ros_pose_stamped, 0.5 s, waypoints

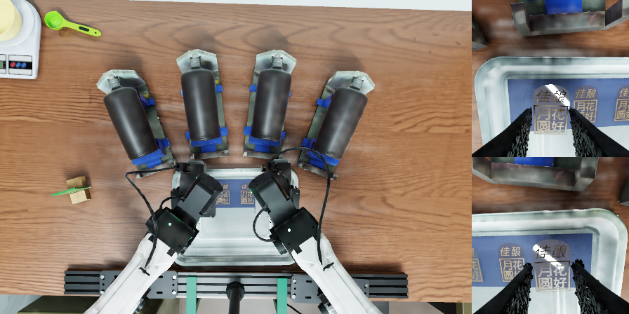R 254 -86 51, 28 7 -96, 5 -100 -6, 35. L 246 93 51, 27 -8 -96, 3 -100 9, 35. Camera 301 6 851, 4 0 -100, 3 -100 0
right_pose: {position: {x: 0.2538, y: -0.0860, z: 0.0506}, orientation: {x: -0.989, y: -0.019, z: -0.140, w: 0.034}}
right_gripper: {position: 0.0353}
left_pose: {position: {x: 0.2455, y: 0.0926, z: 0.0510}, orientation: {x: 0.990, y: 0.019, z: 0.136, w: 0.041}}
left_gripper: {position: 0.0352}

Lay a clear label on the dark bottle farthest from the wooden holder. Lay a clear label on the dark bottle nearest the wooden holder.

right_pose: {position: {x: 0.3639, y: -0.1947, z: 0.1680}, orientation: {x: -0.971, y: 0.106, z: -0.214, w: 0.006}}
right_gripper: {position: 0.0321}
left_pose: {position: {x: 0.3508, y: 0.2090, z: 0.1649}, orientation: {x: 0.970, y: 0.134, z: 0.202, w: -0.006}}
left_gripper: {position: 0.0322}
